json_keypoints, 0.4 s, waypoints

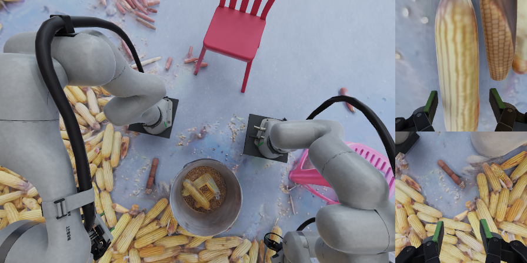R 452 -314 460, -24 9 -97, 65 75 -9, 58. L 503 449 28, -2 0 -100, -14 -99 1, 79. Camera 212 -40 1145, -20 -4 -98, -21 98 0
{"right": {"points": [481.3, -324.4, 575.8, 426.8, -342.7, 463.6, 477.7, -284.4, 456.3]}, "left": {"points": [505.5, 449.7, 147.8, 496.3, 400.1, 28.2, 510.6, 498.4, 27.5]}}

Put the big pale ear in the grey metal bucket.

{"right": {"points": [481.4, -324.5, 575.7, 426.7, -343.0, 463.4, 478.0, -284.3, 456.1]}, "left": {"points": [507.0, 452.1, 143.5, 498.5, 403.1, 23.7, 513.4, 500.7, 23.4]}}
